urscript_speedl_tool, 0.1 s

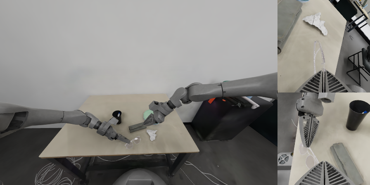R 48 516 374, -62 79 0, 1 0 100, 0. L -69 630 310, 82 56 -15, 31 -65 -70, 2. Base. Camera 676, 1 53 85, 100 -1 0

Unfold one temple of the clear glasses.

speedl(in_tool([0.000, 0.000, 0.000, 0.00, 0.00, 0.00]), a=5) # right
rq_move(255) # right
speedl(in_tool([0.032, 0.039, -0.032, 0.00, 0.00, 0.00]), a=5) # left
rq_move(255) # left
set_base([0.000, 0.000, 0.00])
